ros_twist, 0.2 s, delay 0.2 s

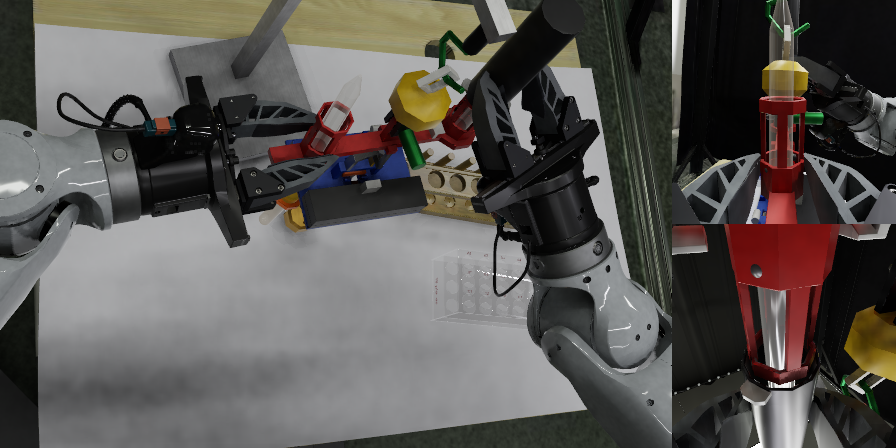R 408 -191 393, 81 47 35, -50 87 1, 36. L 374 -51 297, 17 -98 5, -98 -16 14, 29. Camera 149 203 924, 22 -38 -90, -10 -93 37

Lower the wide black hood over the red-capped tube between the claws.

right_twist: {linear: {x: -0.007, y: -0.005, z: -0.028}, angular: {x: -0.05, y: -0.03, z: -0.15}}
right_gripper: {position: 0.000}
left_twist: {linear: {x: 0.000, y: 0.000, z: 0.000}, angular: {x: 0.00, y: 0.00, z: 0.00}}
left_gripper: {position: 0.000}
